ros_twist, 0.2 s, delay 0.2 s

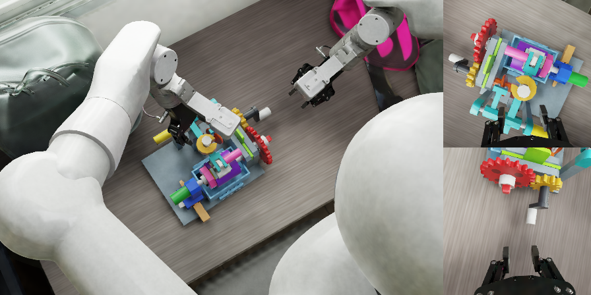R 382 -203 123, 7 49 -87, 95 24 21, 32. L 420 42 173, -23 -17 -96, -46 89 -5, 50. Camera 52 198 1220, 27 -16 -95, -51 -86 0

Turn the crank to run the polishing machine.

right_twist: {linear: {x: 0.028, y: 0.040, z: -0.055}, angular: {x: 0.35, y: 0.01, z: -0.13}}
right_gripper: {position: 0.032}
left_twist: {linear: {x: 0.019, y: -0.009, z: 0.003}, angular: {x: 0.07, y: -0.22, z: -0.36}}
left_gripper: {position: 0.050}
